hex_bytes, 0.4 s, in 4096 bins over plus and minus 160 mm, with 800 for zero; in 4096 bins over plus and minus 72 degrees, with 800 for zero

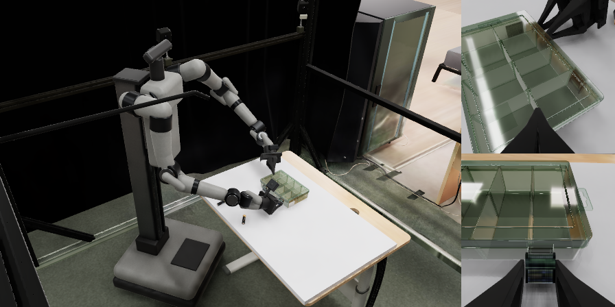R 214 1258 1452, 73 43 53, 59 0 -81, 27. L 205 1222 1627, 11 49 -87, -99 0 -13, 0. Camera 1282, 0 56 83, 100 0 0

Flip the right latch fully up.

84380E7D18046B7804D008007FE7FF800800800FFF
